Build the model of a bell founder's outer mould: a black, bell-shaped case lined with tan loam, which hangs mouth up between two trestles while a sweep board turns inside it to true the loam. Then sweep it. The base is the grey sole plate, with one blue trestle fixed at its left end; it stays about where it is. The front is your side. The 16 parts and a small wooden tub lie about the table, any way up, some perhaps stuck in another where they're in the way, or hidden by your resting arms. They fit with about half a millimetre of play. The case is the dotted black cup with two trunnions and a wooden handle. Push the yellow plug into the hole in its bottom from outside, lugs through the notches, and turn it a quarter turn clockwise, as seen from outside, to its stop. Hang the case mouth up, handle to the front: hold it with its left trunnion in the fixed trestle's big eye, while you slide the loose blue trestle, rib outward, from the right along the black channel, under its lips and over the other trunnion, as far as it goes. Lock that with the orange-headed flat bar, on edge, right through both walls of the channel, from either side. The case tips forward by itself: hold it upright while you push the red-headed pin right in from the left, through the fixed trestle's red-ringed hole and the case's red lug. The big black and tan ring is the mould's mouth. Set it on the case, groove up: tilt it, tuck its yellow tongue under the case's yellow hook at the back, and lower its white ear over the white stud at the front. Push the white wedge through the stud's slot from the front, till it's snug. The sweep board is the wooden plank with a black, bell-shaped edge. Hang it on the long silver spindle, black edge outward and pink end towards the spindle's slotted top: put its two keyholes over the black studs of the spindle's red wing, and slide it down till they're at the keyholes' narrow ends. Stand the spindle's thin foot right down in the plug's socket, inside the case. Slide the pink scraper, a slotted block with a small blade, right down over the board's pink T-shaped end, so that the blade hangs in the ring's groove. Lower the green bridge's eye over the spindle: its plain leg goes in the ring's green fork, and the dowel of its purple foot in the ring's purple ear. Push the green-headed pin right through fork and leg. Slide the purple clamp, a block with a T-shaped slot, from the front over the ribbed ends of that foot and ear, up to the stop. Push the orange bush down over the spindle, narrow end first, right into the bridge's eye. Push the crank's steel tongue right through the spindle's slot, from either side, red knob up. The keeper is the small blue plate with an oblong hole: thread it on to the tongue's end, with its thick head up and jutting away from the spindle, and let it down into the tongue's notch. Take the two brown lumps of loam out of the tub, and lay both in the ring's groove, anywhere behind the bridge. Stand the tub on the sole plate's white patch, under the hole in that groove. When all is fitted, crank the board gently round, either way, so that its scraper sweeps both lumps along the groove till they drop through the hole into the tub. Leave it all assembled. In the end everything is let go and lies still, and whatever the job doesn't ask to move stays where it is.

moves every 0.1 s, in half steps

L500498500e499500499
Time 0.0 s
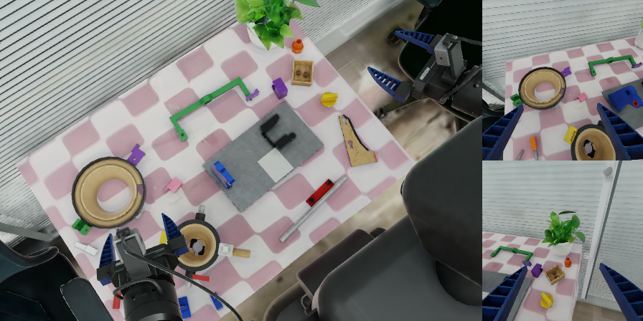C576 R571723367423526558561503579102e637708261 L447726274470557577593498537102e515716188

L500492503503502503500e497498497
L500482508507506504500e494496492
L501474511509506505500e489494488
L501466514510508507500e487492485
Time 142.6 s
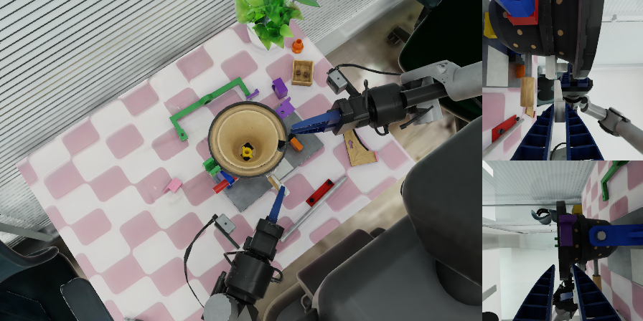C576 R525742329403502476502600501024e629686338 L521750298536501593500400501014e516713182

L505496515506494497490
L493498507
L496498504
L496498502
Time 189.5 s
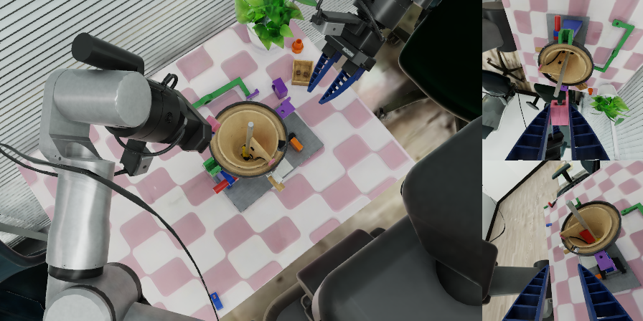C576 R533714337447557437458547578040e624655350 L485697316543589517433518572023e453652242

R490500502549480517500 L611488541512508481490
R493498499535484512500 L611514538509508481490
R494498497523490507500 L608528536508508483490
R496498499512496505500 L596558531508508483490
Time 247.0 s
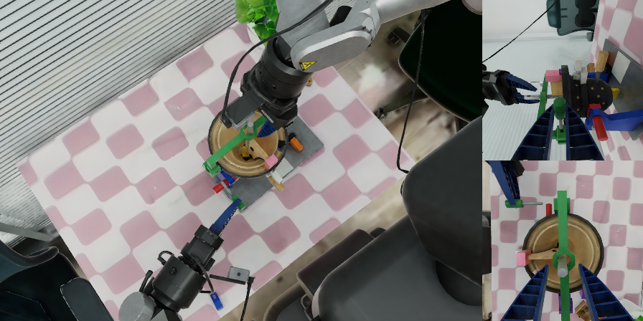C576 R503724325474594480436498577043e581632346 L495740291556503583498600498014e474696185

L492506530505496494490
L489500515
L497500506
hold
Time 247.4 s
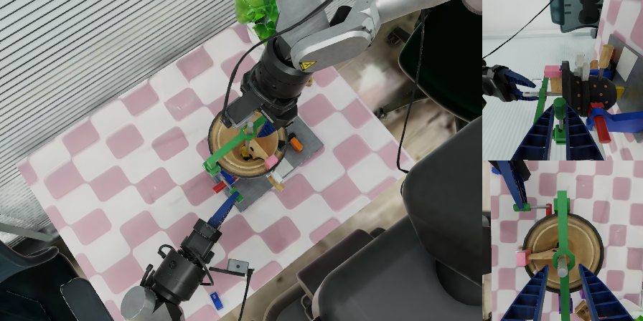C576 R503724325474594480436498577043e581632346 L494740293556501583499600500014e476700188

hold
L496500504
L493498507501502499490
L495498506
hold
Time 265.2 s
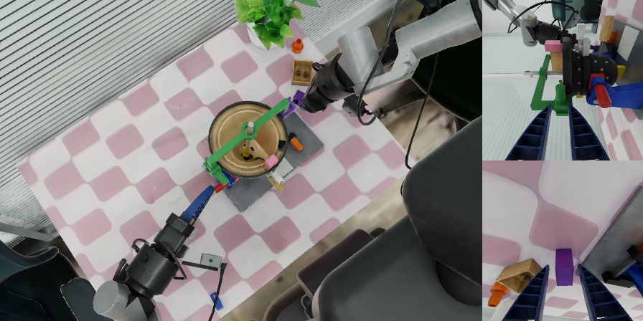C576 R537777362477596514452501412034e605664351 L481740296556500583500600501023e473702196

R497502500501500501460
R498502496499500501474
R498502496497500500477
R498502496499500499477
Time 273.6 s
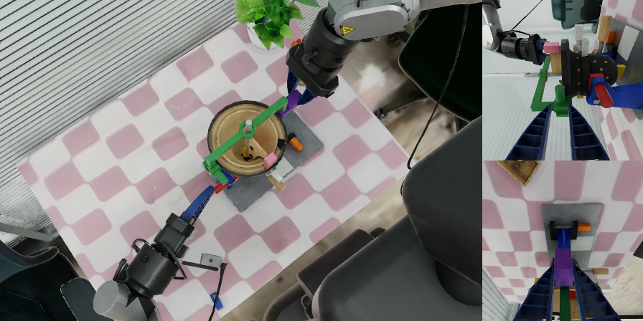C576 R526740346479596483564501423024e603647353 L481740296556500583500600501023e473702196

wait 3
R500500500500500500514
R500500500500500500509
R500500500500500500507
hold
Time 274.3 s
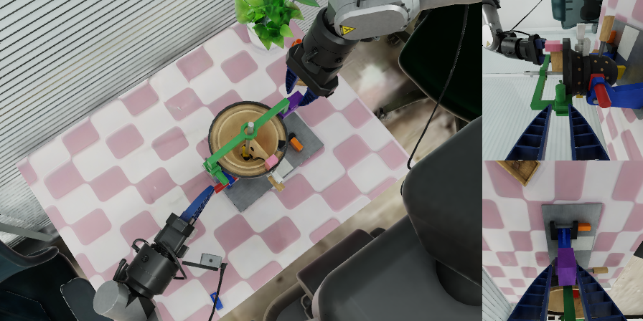C576 R526740346479596483564501423033e603646353 L481740296556500583500600501023e473702196

hold
hold
R503490503
R504480504
R509460508
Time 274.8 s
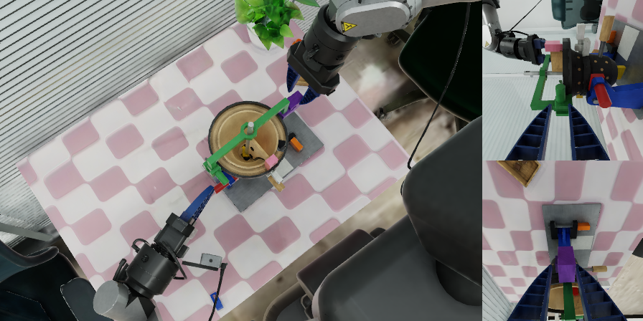C576 R526737347479596483564500423033e604645352 L481740296556500583500600501023e473702196

R512446508
R507464507
R503488503
hold
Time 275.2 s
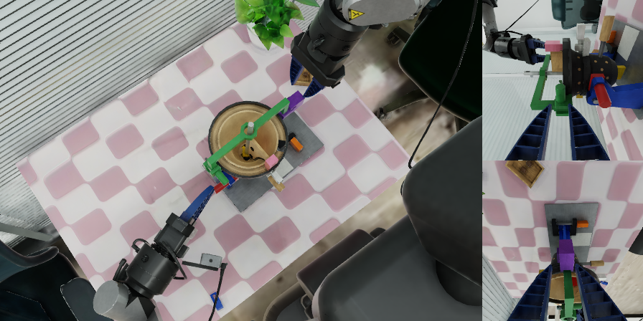C576 R527732348479596483564501423033e607643352 L481740296556500583500600501023e473702196

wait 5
R504500514500508503505
R506500529500516506505
R513504560499532513500
R518506581500544518500
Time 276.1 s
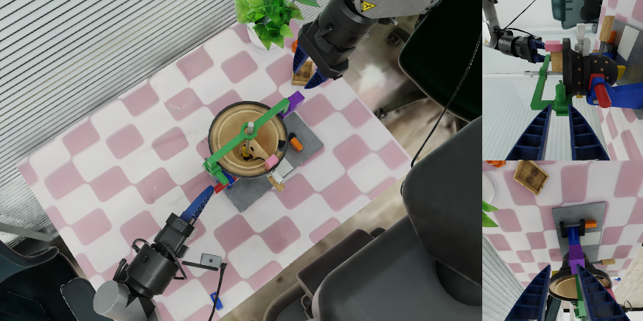C576 R529732356470594487550504414037e612643352 L481740296556500583500600501023e473702196

R524522587500550521500
R521534581500552521500
R525548574498552520500
R523554570500552521500
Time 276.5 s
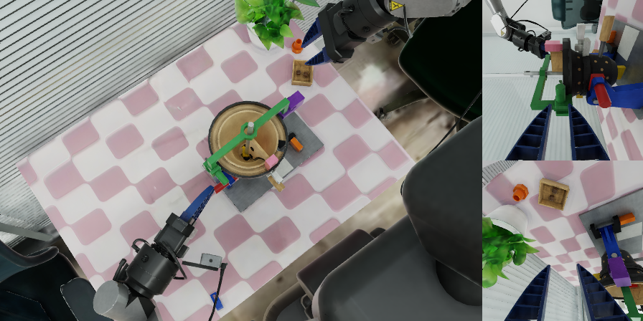C576 R532738374452588502513510401037e623646350 L481740296556500583500600501023e473702196

R523564564500552521500
R523570561497552521500
R521568551498544517500
R514556532498530511500
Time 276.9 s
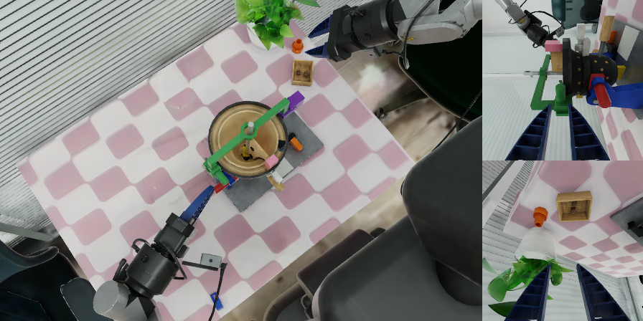C576 R536750386444580520477508403037e626653349 L481740296556500583500600501023e473702196

R505556524499528513500e518576489
R507548525501526511500e526582483
R512566535498538517500e529616465
R515584549497548521500
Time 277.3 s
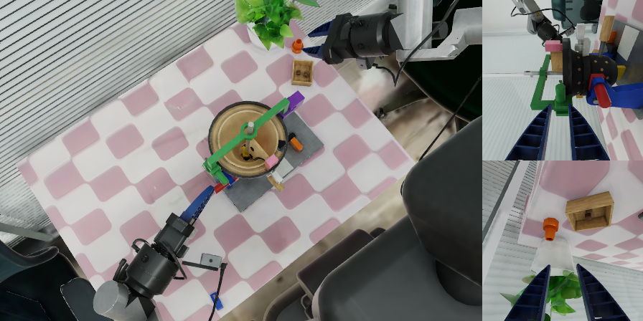C576 R536761393442574534455506411037e629669345 L481740296556500583500600501023e473702196

R516576533495540517500
R515554522496528510500
R505522512497514506500
R503508503499506501500
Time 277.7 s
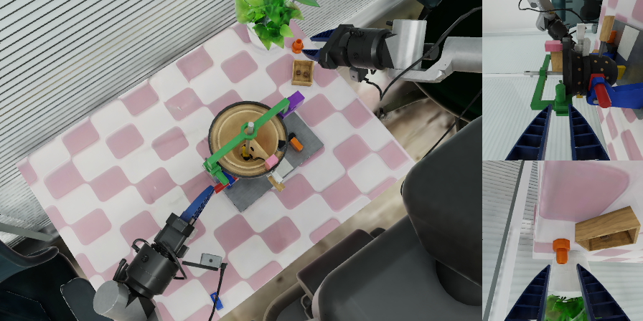C576 R539770397443571542441501419037e630684339 L481740296556500583500600501023e473702196

hold
hold
hold
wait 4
R489512512500496500500
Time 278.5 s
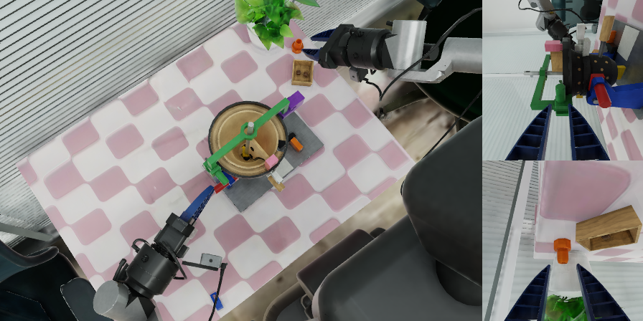C576 R538770397443571542441500419037e629685339 L481740296556500583500600501023e473702196

R479524524500492500500
R476526527
R480522522
R484518512
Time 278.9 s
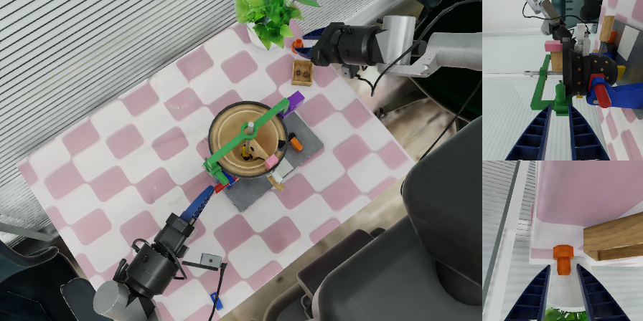C576 R534775401442571540443500418037e621685341 L481740296556500583500600501023e473702196

R488514511
R492508509
R495506506
R497502506500500500463
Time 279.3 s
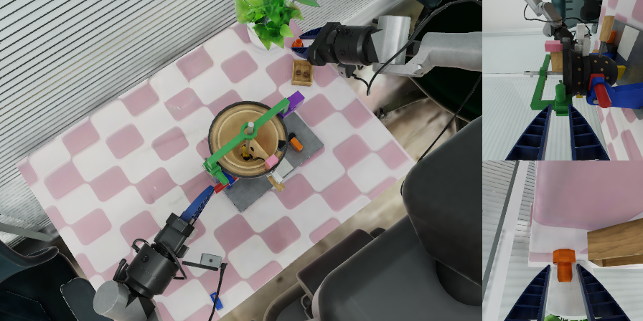C576 R532777402442571540443500418030e618686342 L481740296556500583500600501023e473702196

R499500501500500500463
R500498503500500500477
R500500503500500500481
R500498503501500501481
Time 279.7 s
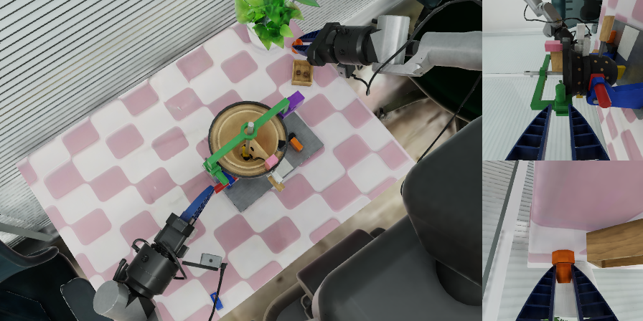C576 R532777402442571540443500418020e617686342 L481740296556500583500600501023e473702196

R500498503501500501481
hold
hold
hold
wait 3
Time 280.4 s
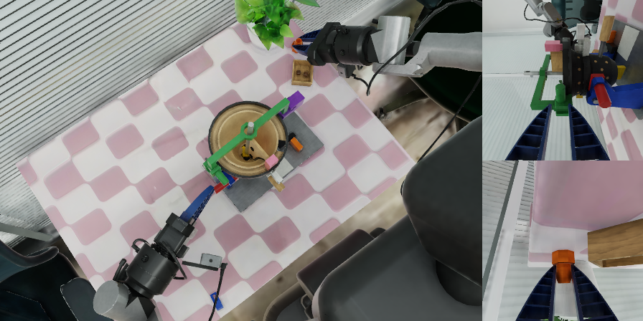C576 R532777402442571540443500418020e618686342 L481740296556500583500600501023e472701196

R501490501 L499494504505502510526
R501482501 L498488509507504519526
R510460495496502502490 L493474520516506536515
R516444488493502505490 L491464525522508550500
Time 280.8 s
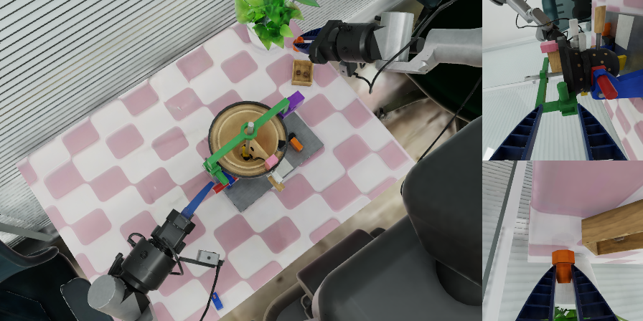C576 R533772401441571539443498418020e622682343 L480737298558504581480598509048e470699196

R535426470486500512490 L490458529524508554500
R550420451478500518490 L490458529524510557500
R534418439474500520490 L492458530524510557500
R508418432471500523490 L490456532526510558500
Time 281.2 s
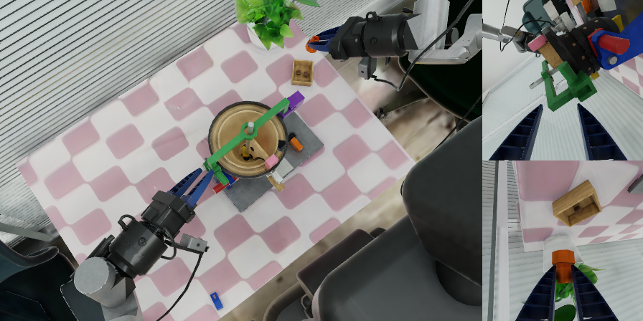C576 R539756391432568528444476421020e634668344 L478729304560515579444578527048e466695196

R467414427472500526490 L492458530526510558500
R445420429473500524490 L490458529526508558500e489486501
R428418424472498526490 L493456529524508557500e490488502
R430416426472498526490 L492456530524510557500
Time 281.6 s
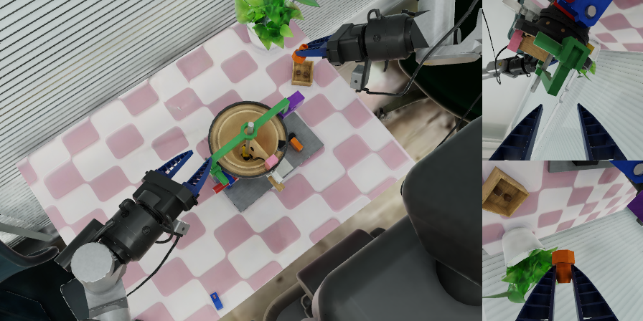C576 R528739376420558515450450429020e637660345 L476721310556527579420542543048e463691196

R430416426472500526490 L490456529526510558500
R430416426472500526490 L490456529526510558500
R430418423470500524490 L493458529524510557500
R430420423470500524490 L492458530524510557500
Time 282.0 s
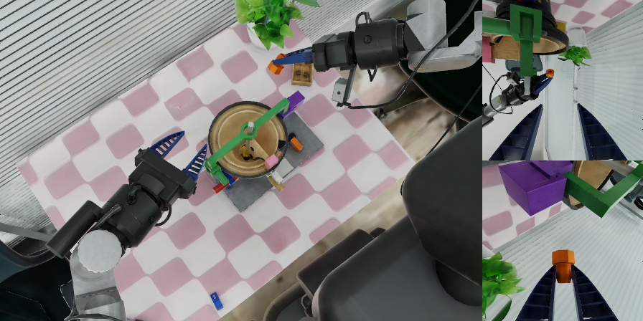C576 R513722361411545504461428442020e637663344 L474713316548535580415498552048e460687198

R430418423470500527490 L492458530526510558500
R431420424470500527490 L492456530526510558500
R433418426470500527490 L493456529524510557500
R433416426469500526490 L493458529524510557500
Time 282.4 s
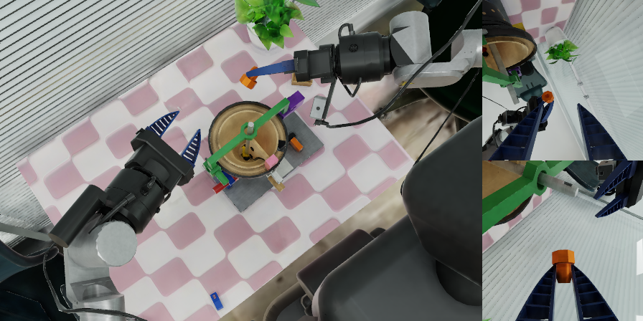C576 R499706345404528496475412460020e633678340 L472705322538539584429454554048e458683199

R431416424469502526490e454612456 L493458529525510555500e495496512
R430414426470502527490e438616446 L494460527524510554500e498500511
R431438445469500528490 L497468521519506539500
R433466467470500527490 L499476516513504525500
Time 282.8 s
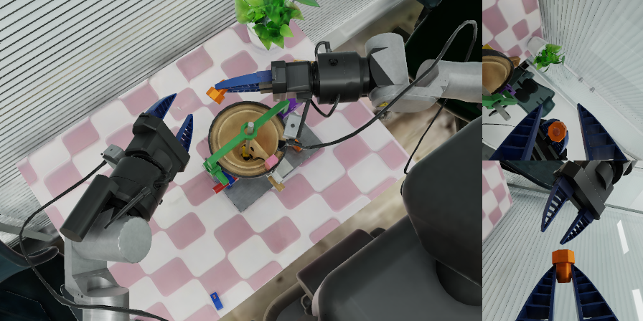C576 R484692333401508493494402481020e622696333 L470699327530538588452426548048e457682201

R435524509471502523490 L499490507505502512500
R437558537473502521490 L500496503
R454572545482502511490
R470552530492500506490
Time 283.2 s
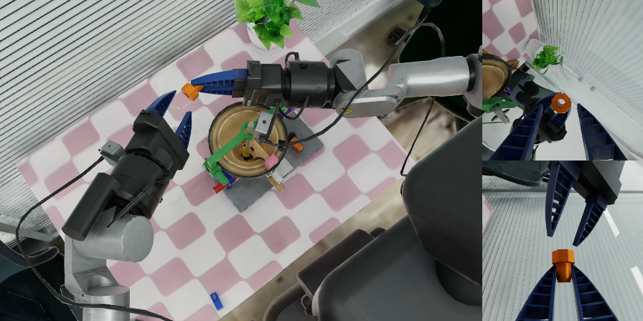C576 R473700338400492494508400499020e611693337 L470698327529538588455424547048e456682201

R485526513
R494510503
hold
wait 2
L504508514
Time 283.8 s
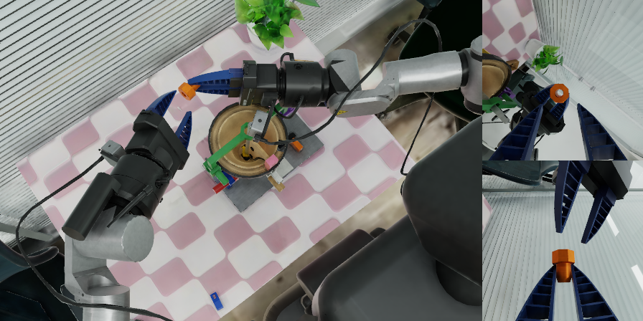C576 R472702339401492494509400500020e608691339 L470698328529538588456424547048e456682202

L507518525501498499500
L507516525
L507512519
L505506518
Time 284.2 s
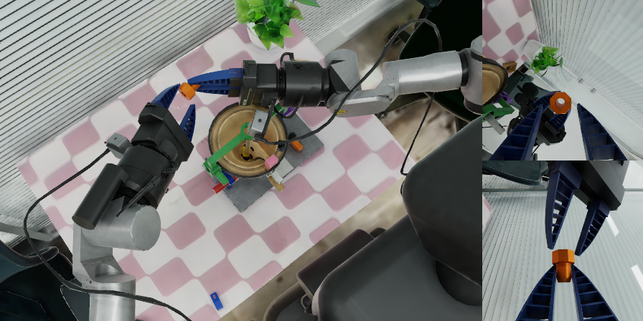C576 R472702339401492494508400499020e608691339 L471701332528537588455424547048e457684206

L505506518
L504504514
L502504510
L502502504500500500460
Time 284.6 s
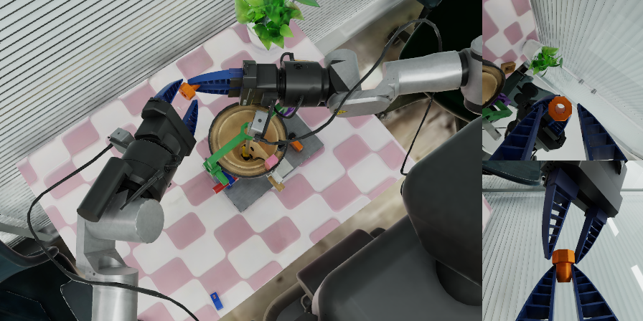C576 R472702339401492494508400499020e608691339 L472702335529537588455424547041e457685208

L500502503500498500460
L500500500500498500466
L501500499500500500472
L501500499499500499472
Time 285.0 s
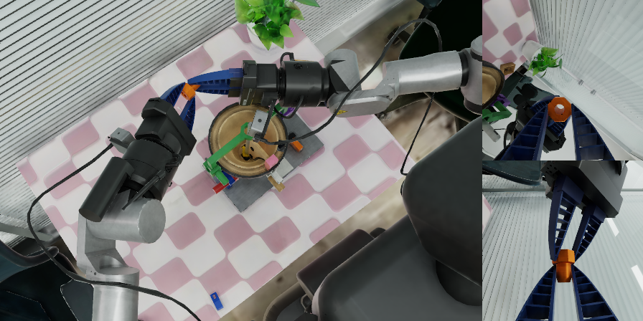C576 R472702339401492494508400499020e608691339 L472702335528537589455424546030e457685208

L500500500499500499472
hold
hold
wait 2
R500502500500500500514
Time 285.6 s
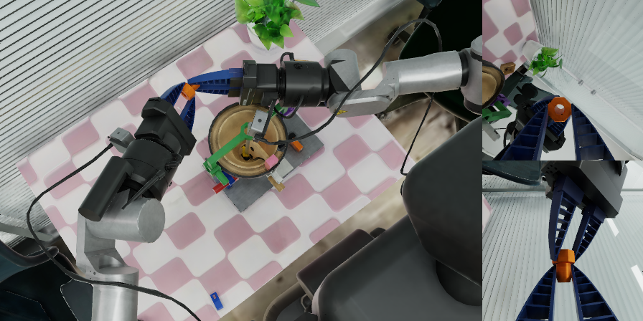C576 R472702339401492494509400499020e608691339 L472702335528537588455424546030e456685208

R500502500500500500514
R500500500500500500512
hold
hold
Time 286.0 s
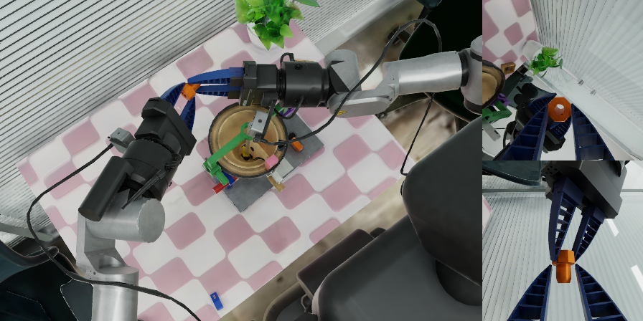C576 R472702339401491494509400499033e609691339 L472702335528538588454424547030e456685208

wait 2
R510502504
R521502503
R541506505
R555508504
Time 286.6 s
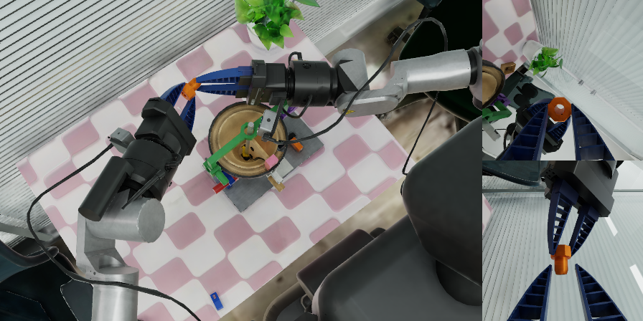C576 R478702339401491494509400499033e613690340 L472702335528538588454424547030e456685208

R537510504
R513508501
hold
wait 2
R513502509 L506500497500506508490
